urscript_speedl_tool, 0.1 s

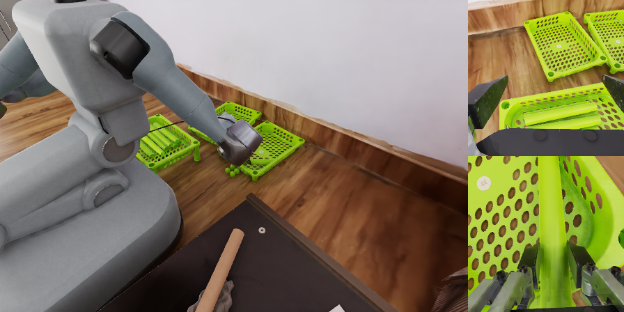R 79 797 873, 39 90 18, 26 8 -96, 29. L -449 486 1097, 68 57 46, 56 1 -83, 101. Camera 866, 0 66 75, 100 0 0

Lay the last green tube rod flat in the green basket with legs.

speedl(in_tool([0.057, -0.021, -0.130, 0.11, -0.04, -0.28]), a=5) # right
rq_move(255) # right
speedl(in_tool([0.000, 0.000, 0.000, 0.00, 0.00, 0.00]), a=5) # left
rq_move(0) # left
